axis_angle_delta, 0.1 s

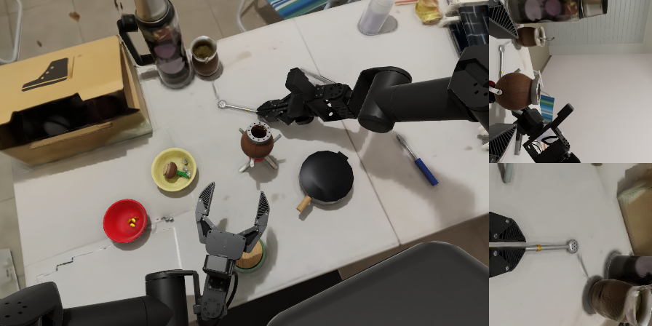R 559 -124 20, 43 64 -65, 83 -56 0, 7. L 340 17 181, 87 -50 0, -50 -87 -1, 100. Camera 166 63 862, 30 -10 -95, -32 -95 0

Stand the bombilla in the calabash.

right position: -0.5 -0.6 1.0; rotation: -0.78 0.33 0.53 0.2; gripper: 0.0
left position: -0.6 0.6 0.0; rotation: -0.45 0.89 0.02 0.4; gripper: 10.0
